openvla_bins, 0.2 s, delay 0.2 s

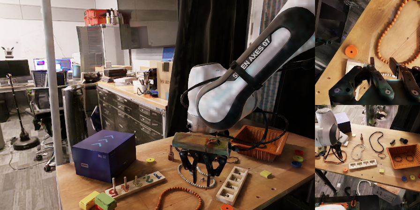R 134 227 624, 3 97 24, -91 -7 40, 32. Camera 466, -3 -97 -25

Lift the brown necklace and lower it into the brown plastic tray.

127 132 128 128 128 128 99
